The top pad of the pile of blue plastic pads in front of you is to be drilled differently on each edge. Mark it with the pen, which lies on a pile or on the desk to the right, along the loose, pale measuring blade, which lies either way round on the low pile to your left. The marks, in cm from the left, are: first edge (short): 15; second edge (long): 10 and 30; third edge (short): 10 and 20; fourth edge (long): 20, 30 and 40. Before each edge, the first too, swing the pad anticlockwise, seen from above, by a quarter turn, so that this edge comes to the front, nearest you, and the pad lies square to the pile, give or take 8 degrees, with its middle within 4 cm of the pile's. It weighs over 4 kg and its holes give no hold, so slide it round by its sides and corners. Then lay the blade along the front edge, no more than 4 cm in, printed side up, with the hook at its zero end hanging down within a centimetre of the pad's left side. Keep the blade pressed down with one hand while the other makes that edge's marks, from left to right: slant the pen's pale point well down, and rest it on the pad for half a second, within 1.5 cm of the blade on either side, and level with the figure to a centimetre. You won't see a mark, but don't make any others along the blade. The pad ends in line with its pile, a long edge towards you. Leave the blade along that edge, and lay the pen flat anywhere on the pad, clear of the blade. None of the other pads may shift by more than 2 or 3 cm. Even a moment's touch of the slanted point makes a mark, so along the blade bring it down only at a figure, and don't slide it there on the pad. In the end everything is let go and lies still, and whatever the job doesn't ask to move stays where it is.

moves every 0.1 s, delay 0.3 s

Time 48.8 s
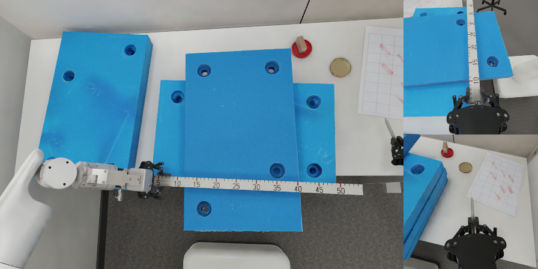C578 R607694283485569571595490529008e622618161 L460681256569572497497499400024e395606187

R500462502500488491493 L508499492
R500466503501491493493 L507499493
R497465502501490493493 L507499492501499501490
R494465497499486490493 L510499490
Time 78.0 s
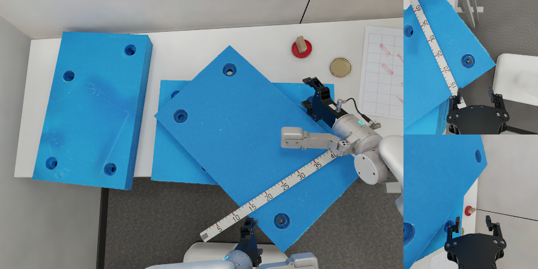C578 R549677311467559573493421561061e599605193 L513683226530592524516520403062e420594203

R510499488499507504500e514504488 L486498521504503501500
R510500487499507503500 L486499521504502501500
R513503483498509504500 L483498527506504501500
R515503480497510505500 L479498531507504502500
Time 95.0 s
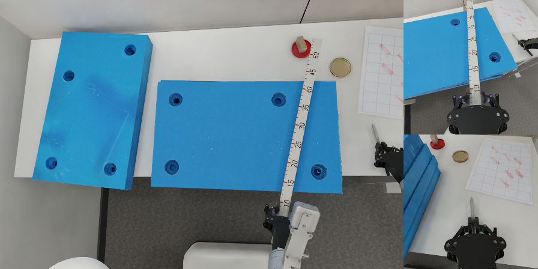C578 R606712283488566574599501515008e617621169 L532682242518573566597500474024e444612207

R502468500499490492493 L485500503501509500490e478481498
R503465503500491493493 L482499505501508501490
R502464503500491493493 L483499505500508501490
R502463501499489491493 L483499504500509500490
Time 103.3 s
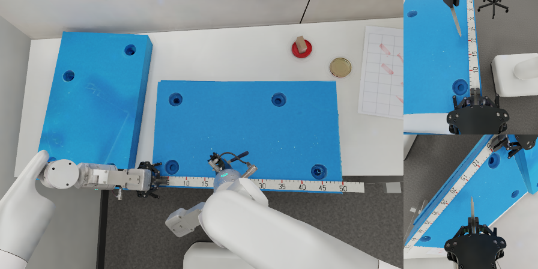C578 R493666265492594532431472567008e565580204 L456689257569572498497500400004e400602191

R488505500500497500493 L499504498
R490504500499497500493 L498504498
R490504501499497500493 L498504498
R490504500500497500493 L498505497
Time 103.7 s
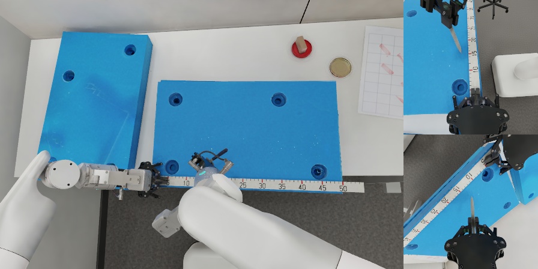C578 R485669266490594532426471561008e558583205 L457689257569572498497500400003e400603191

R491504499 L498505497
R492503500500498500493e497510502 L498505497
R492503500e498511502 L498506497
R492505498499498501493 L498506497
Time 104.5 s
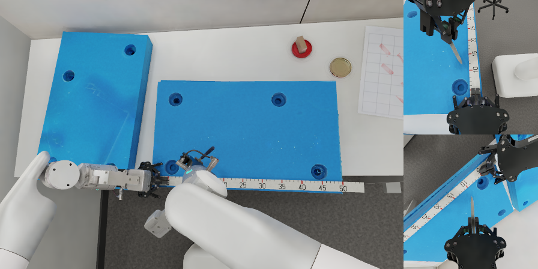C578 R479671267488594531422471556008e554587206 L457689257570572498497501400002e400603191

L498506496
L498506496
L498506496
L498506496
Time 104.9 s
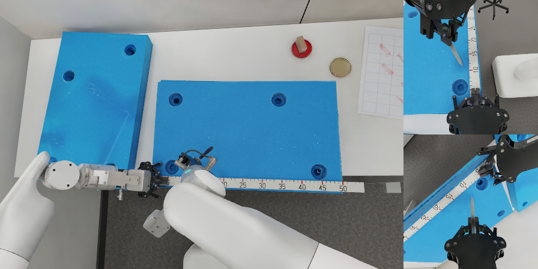C578 R478671267487594531422471556008e553588206 L457689257570572499497501400002e399603191

L498506496
L498506496
L497506496
L497506496
L498506496
L498506496
R500505497 L498506496
R501510496 L498506496
R501511495 L497506496
R502510497 L497506496
R502506498 L498506496
R502506499 L498506496
R502506500 L498506496
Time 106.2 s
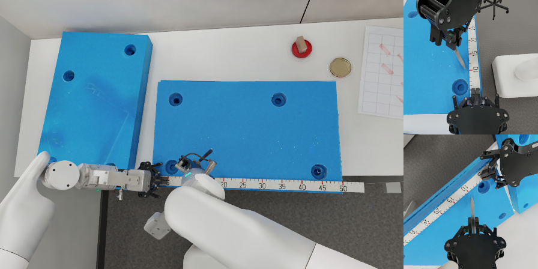C578 R478674265487594531422471556008e554589206 L457689257570572499497501400002e399603191

R502508499e502511502 L498506496
R501508499e502512502 L497506496
R500506498 L497506496
R501503499 L498506496
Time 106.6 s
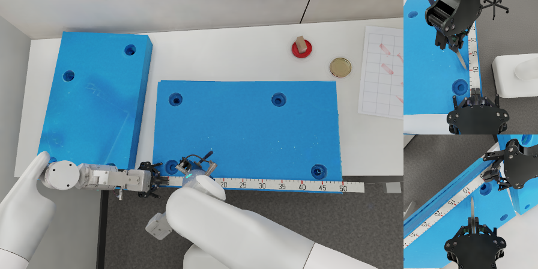C578 R478676265487594531422471556008e554590207 L457689257570572499497501400002e399603191

R502503499 L498506496
R502503498 L498506496
R501503498 L497506496
R502503499 L497506496
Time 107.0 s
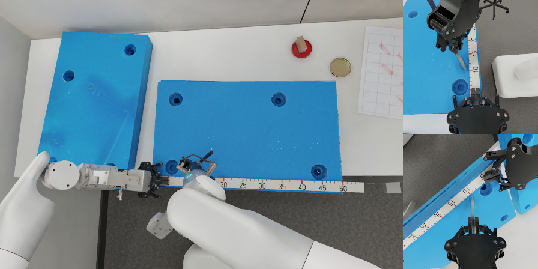C578 R478677265487594531422471556008e554592207 L457689257570572499497501400002e399603191

R502503499 L498506496
R501503498 L498506496
R501503498 L498506496
R502503499 L497506496
R502502499 L497506496
R501503498 L498506496
R501503498 L498506496
R502500499 L498506496
R502497499 L497506496
R501489499 L497506496
R501482499 L498506496
R515486500500505500493 L498506496
R531494499500510500493 L498506496
R534498499500510499493 L497506496
R535498498500510499493 L497506496
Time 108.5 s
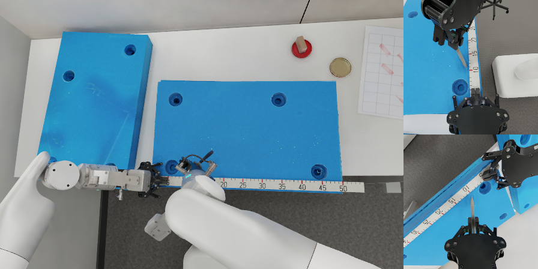C578 R479673264488594531423471557008e556590207 L457689257570572499497501400002e399603191

R537498497501511499493 L498506496
R535499498501510500493 L498506496
R534499498500510500493 L498506496
R537499498500511499493 L497506496
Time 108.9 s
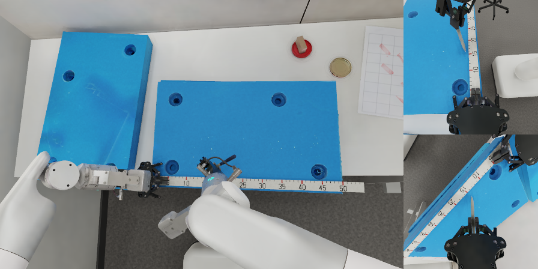C578 R494672263494594533434472569008e566588206 L457689257570572499497501400002e399603191

R534499498500510499493 L497506496
R534499497500510500493 L498506496
R537499497500511500493 L498506496
R534499498501511500493 L498506496
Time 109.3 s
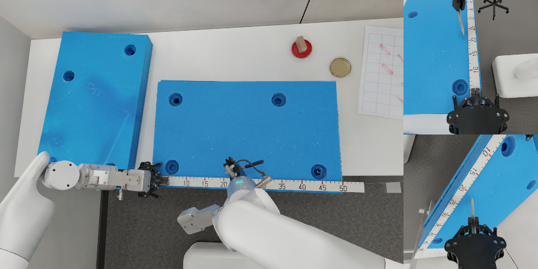C578 R507672262499594533444472578008e576586203 L457689257570572499497501400002e399603191

R532499498501510499493 L497506496
R529500497500509499493 L497506496
R526500498500508500493 L498506496
R521500498500506500493 L498506496
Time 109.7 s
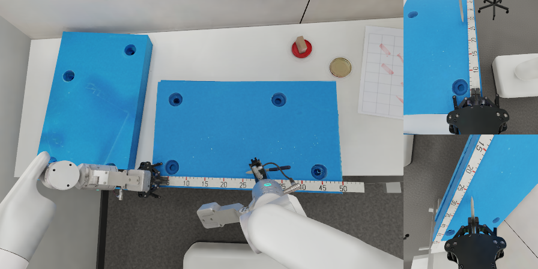C578 R519672261504594534455471585008e583586201 L457689257570572499497501400002e399603191

R514499498500504500493e506494496 L497506496
R507503497e502496498 L497506496
R504506497 L498506496
R503508495 L498506496
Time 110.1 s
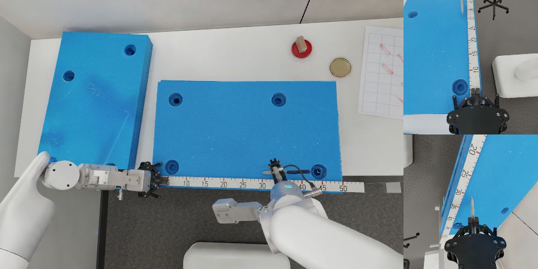C578 R528672260507594533464472589008e588586198 L457689257570572499497501400002e399603191

R503508495 L497506496
R503507497 L497506496
R502507498 L498506496
R501508499 L498506496
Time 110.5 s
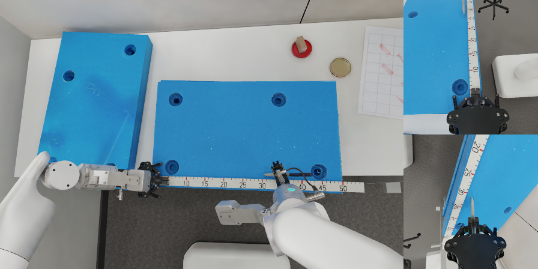C578 R529674259507594534464471589008e589585198 L457689257570572499497501400002e399603191

R501509499 L497506496
R502506499 L497506496
R502503499 L498506496
R502503498 L498506496
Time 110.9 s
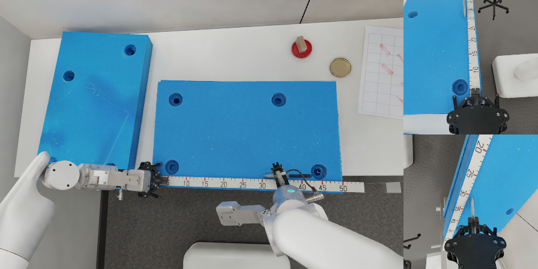C578 R529677259507594534464471589008e589587198 L457689257570572499497501400002e399603191

R502503498 L497506496
R502502498 L497506496
R502502499 L498506496
R501503499 L498506496
R501503498 L497506496
R502502498 L497506496
R502502498 L498506496
R502503498 L498506496
R502503498 L497506496
R502502498 L497506496
R502499498 L498506496
R502497498 L498506496
R504489499500502500493 L499503498
R506483501500503501493 L500500500
R518488507502508506493 L499494500
R529496511503513510493 L499488500
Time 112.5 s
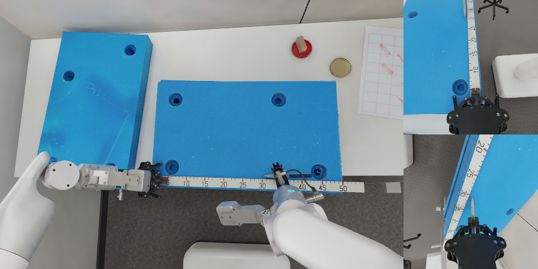C578 R530676258508594533465471589008e590587198 L457689257570572499497501400002e399603191

R524502505501509507493 L500489501
R523503504501509507493 L510495501501500500540
R528502508502512510493 L520499500500500500540
R524503506501510507493 L516499499500500500527
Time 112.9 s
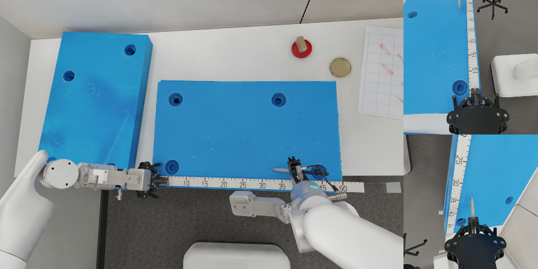C578 R537672261504593535478466591008e597587194 L457687257569572497497499400003e399602191

R524504505501510507493 L517498500500500500509
R529503509502513510493 L521499501
R525503505501509506493 L517498500
R525503505501509506493 L517498500
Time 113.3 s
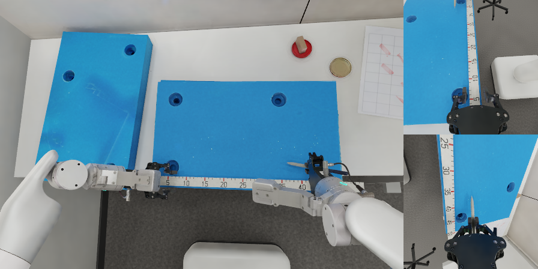C578 R546673265497592538496462592008e606592187 L463687256569573498498499400041e400601192

R529502509503513510493 L522498501
R525503506502510507493 L517498500
R525504505501509507493 L517498500
R529503509502512510493 L522499501
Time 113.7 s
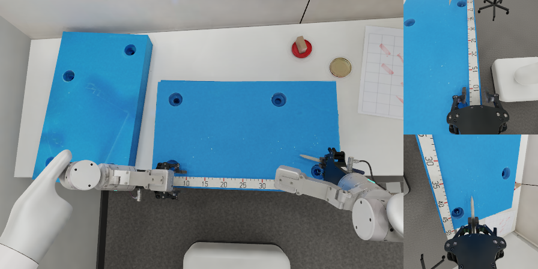C578 R557673268493590543516459590008e612596181 L471688256569573498497499400042e402600193

R526503506501510506493 L517498499
R525504505501510506493 L516498499
R528502509502513510493 L521499501
R525503506501510507493 L518498500
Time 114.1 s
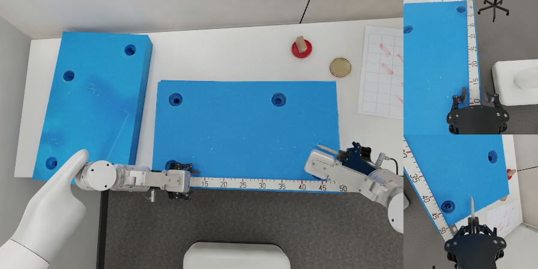C578 R567675271490588546531459586008e617600175 L478688256569572497497499400042e405600195

R525504505501509507493 L507501500
R529503509502512510493 L501505500
R527503506501510506493 L500504500
R525503505501510506493 L500504501
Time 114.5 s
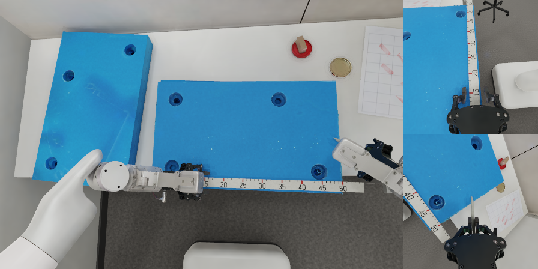C578 R575675274485585550548462579008e620602170 L483688256569572498497500400042e407600197

R529502509503513510493 L500505501
R525503505502509506493 L500504500
R525505504501509506493 L499503500
R529503509502512510493 L499503499
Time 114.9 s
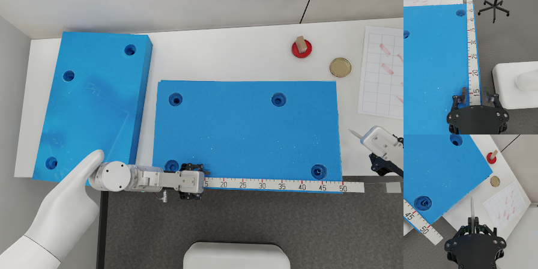C578 R584675277484582554562466570008e622604167 L484689256569572498497500400042e407601197

R526503506501510506493 L499503499
R522506505501510506493 L499503499500500501460
R523508507502513510493 L499503499500500501460
R527519506502514510493 L499502498499500500471e498505498
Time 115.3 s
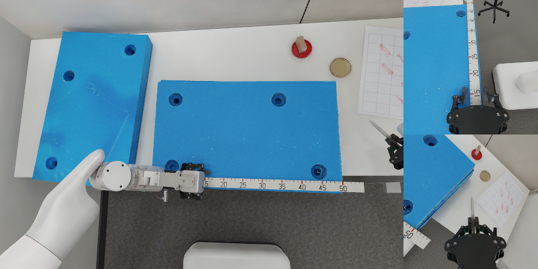C578 R597676280484579560576472558008e623606164 L484689256569572498497500400042e407602197

R524527505502513509493 L499502498499500500477e498505498
R514535501501511508493 L498502499499500500477
R506538499501508507493 L498502499500500501477
R502535498500506505493 L499502500
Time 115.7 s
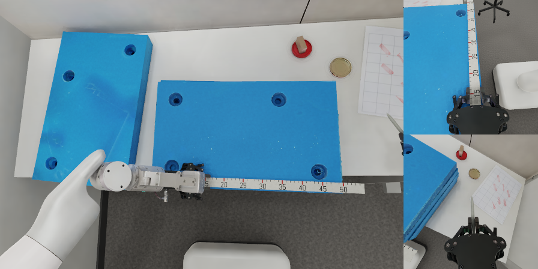C578 R605682284484573566589482541008e623609164 L484689256569572498497500400024e407602197

R501535497500507505493 L499498499
R499537498501507505493 L498494499
R500539497500507505493 L498491500
R499538497500507506493 L499489501
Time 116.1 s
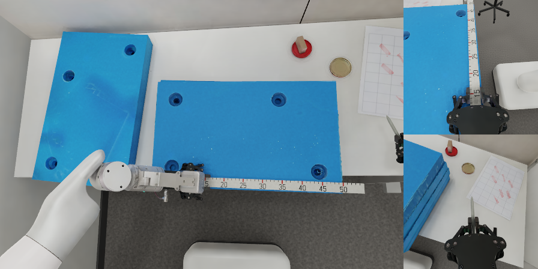C578 R607693284485571569594488532008e621614165 L484689256569572498497500400024e407602197

R499538498500507506493 L500489501
R499538497500507505493 L500489501
R498531498500504503493 L498492516500501499490
R498525498 L496495531500503499490
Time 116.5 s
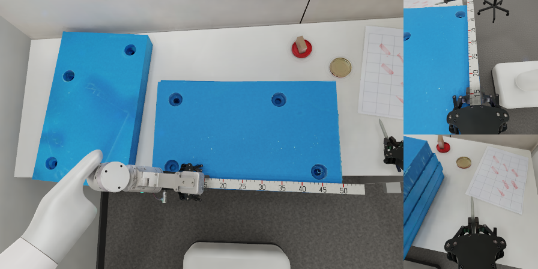C578 R608707285487568572598496521008e618620168 L484687255569573498497500400024e407601196

R499515499 L497499528500503500490
R499510499 L498502526500503500490
R500507499 L497503530500503500490
R499505499 L499509521
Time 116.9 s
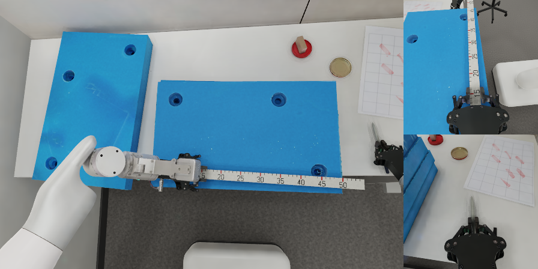C578 R607718284488567573599499517008e615627170 L482684262569572495493499400024e412603199

R499502499 L501514508
R500501499500500500522 L500512500
R500501499500500500522 L500507500
R500489498500500500517 L500503501
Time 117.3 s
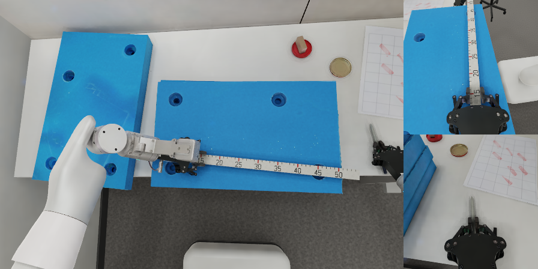C578 R607720284488567573599499517008e614628171 L481687271568573493490500401024e423609204

R500478499
R502466501502496495540 L500500500500500500519
R501461502503491490540 L500500499500500500519
R502471501502492492530 L500501500500500500516
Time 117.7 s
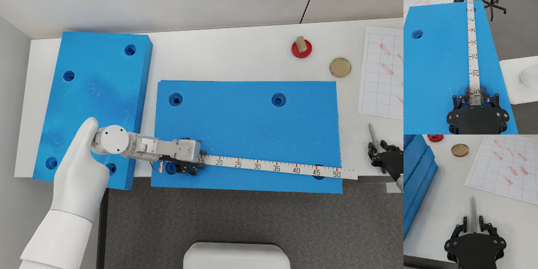C578 R607718284488568573599499517028e615626170 L481689271569572493490499401024e425612204

R502469502503492491511 L499489500500500500505
R501463500503488488500 L499477500
R500457502504488488500 L486481496501500505520
R501458503504489488500 L474493491502500509520
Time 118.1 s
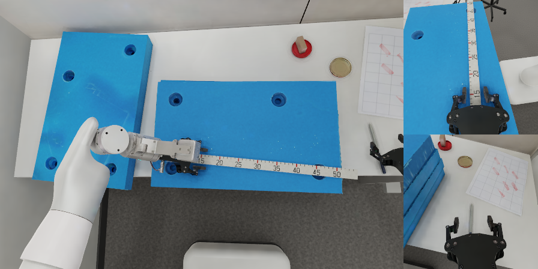C578 R607705284488567573595485529070e620618166 L482688270569572492490499401042e423610204

R499473502502492492500 L479498492501500507513
R495477505502492492492 L478498491501500507500
R490475506503489488492 L471499488501500510500
R482474512504487487494 L465498487501500511500
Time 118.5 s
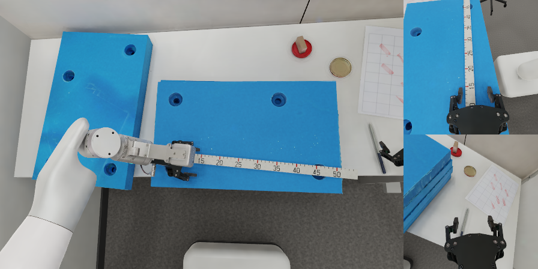C578 R607690285487566574585469542070e623612163 L475684268562578493490500401061e416602202

R478479516504487487500 L467498487501500511500
R471486519503487487500e492503516 L468498487501500511500
R467490520503488488500e490504519 L470498488501500510500
R476496514502492493500 L480498492501500506500
